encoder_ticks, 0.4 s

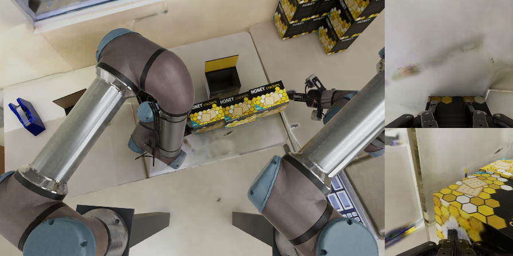R joints 47 -15 103 -159 -44 -57, 555 -381 91, 38 66 -65, -19 74 64, 0. L joints 62 -3 110 -219 -109 40, 443 44 37, 12 -48 -87, 97 25 0, 43. Camera 76 -2 1160, 30 3 -95, 0 -100 -3
2588,1881,3216,240,1551,1404,0,2751,2010,3305,-443,802,2505,43

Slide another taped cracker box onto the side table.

2569,1879,3176,303,1545,1378,0,2716,2001,3279,-425,814,2471,44
